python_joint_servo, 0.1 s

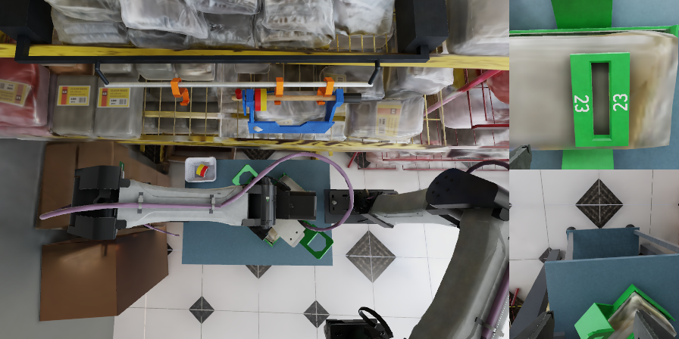R joints 150 85 88 -80 0 -29, -252 -166 235, -19 11 -98, 2 99 11, 43. L joints -91 101 74 -54 7 40, -27 -42 98, -13 -15 -98, -75 66 0, 81. Camera 0 -4 775, 13 2 -99, 1 -100 -2
right.servo_j([2.615, 1.479, 1.534, -1.404, 0.001, -0.512])
right.gripper.move(0.043)
left.servo_j([-1.587, 1.759, 1.286, -0.941, 0.129, 0.697])
left.gripper.move(0.081)

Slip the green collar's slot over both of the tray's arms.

right.gripper.move(0.044)
left.servo_j([-1.588, 1.765, 1.282, -0.936, 0.127, 0.695])
left.gripper.move(0.080)
